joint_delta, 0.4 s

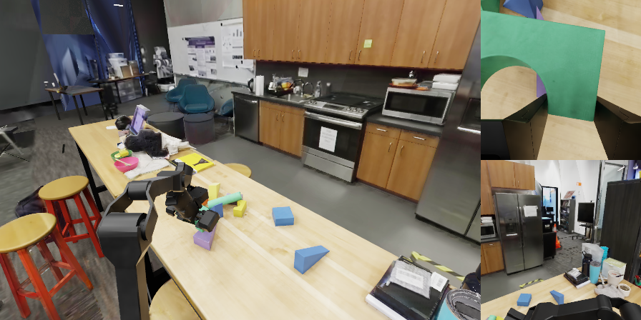R joints 28 105 81 -44 12 27, 391 169 109, 42 -1 -91, -2 -100 0, 38. Camera -104 -313 665, 77 48 -43, 52 -86 -3

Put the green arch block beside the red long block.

R652582511543548643498
